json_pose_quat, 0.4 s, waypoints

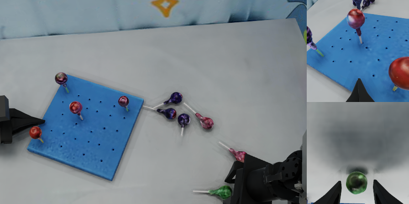R 319 -94 27, 13 39 -91, -95 31 0, 42. L 506 294 27, 14 -89 -43, -99 -9 -14, 0. Camera 159 73 770, 45 -4 -89, -9 -100 0
{"right": {"position": [0.319, -0.094, 0.027], "rotation": [0.170, -0.574, 0.791, 0.125], "gripper": 0.042}, "left": {"position": [0.506, 0.294, 0.027], "rotation": [0.314, 0.599, -0.596, 0.433], "gripper": 0.000}}

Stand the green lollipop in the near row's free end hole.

{"right": {"position": [0.319, -0.092, 0.019], "rotation": [0.168, -0.575, 0.791, 0.126], "gripper": 0.014}, "left": {"position": [0.506, 0.296, 0.025], "rotation": [0.311, 0.604, -0.596, 0.429]}}
